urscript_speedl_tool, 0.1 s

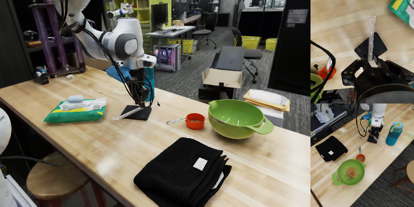R -78 421 817, 6 100 2, -59 2 81, 36. Camera 473, -1 46 89, 100 3 0

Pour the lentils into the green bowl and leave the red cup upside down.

speedl(in_tool([-0.065, -0.191, 0.018, 0.27, -0.86, 0.52]), a=5)
rq_move(137)
